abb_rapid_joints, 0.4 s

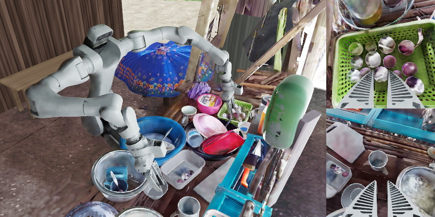R joints 42 -80 -109 -108 112 -66 -23, 413 -348 203, 41 8 -91, 31 -95 6, 27. L joints -32 62 135 -63 -100 48 -4, 416 571 28, 25 12 -96, -1 -99 -13, 35. Base. Camera 803 -963 1080, -43 70 -56, 85 52 0
T_ROB_R: MoveAbsJ [41.7,-80.1,-108.7,-108.2,111.7,-65.8,-23.1], vmax, fine, tool0;
T_ROB_R: g_MoveTo 27.2;
T_ROB_L: MoveAbsJ [-32.4,61.6,135.4,-63.3,-100.1,47.6,-3.9], vmax, fine, tool0;
T_ROB_L: g_MoveTo 35.5;
Set_base [0.0,0.0,0.0];

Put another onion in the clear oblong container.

T_ROB_R: g_MoveTo 27.8;
T_ROB_L: MoveAbsJ [-39.7,64.8,135.8,-68.8,-99.9,53.2,-1.2], vmax, fine, tool0;
T_ROB_L: g_MoveTo 32.0;
Set_base [0.0,0.1,0.0];
